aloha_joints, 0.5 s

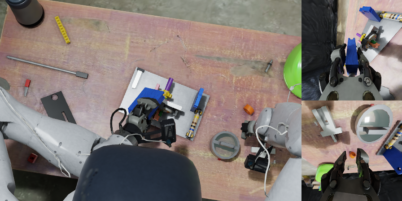R joints 33 -77 -98 -106 -97 3 -8, 312 -322 93, -2 4 -100, 12 99 3, 30. L joints 15 -60 27 -126 89 35 -71, 332 5 211, 75 -35 -57, -65 -20 -73, 29. Camera 181 -15 1303, 15 2 -99, 15 -99 0
[0.268, -1.052, 0.469, -2.203, 1.560, 0.615, -1.242, 0.24, 0.584, -1.349, -1.719, -1.851, -1.685, 0.057, -0.137, 0.25]

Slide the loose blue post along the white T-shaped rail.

[0.311, -1.059, 0.290, -2.178, 1.299, 0.676, -1.319, 0.00, 0.443, -1.308, -1.828, -1.737, -1.919, 0.157, -0.034, 0.24]
